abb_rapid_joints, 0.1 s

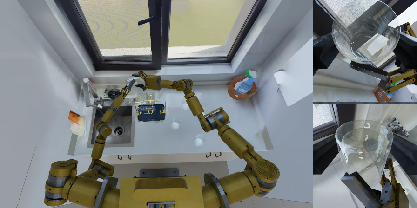R joints -26 97 83 -43 39 56 72, 673 153 260, 46 76 -46, -53 -17 -83, 67. L joints 64 97 -84 -95 -27 24 -25, 657 170 271, 81 -55 18, -46 -43 78, 66. Camera 8 2 1189, 45 1 -89, -3 -100 -2
T_ROB_R: MoveAbsJ [-25.5,97.2,83.4,-42.9,38.7,55.6,71.7], vmax, fine, tool0;
T_ROB_R: g_MoveTo 67.0;
T_ROB_L: MoveAbsJ [64.3,96.9,-83.5,-94.5,-26.5,23.8,-25.1], vmax, fine, tool0;
T_ROB_L: g_MoveTo 65.7;

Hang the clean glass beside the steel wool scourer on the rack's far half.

T_ROB_R: MoveAbsJ [-25.5,97.2,83.4,-42.9,38.6,55.6,71.7], vmax, fine, tool0;
T_ROB_R: g_MoveTo 26.6;
T_ROB_L: MoveAbsJ [64.3,96.7,-83.5,-94.6,-26.6,23.8,-25.1], vmax, fine, tool0;
T_ROB_L: g_MoveTo 88.2;
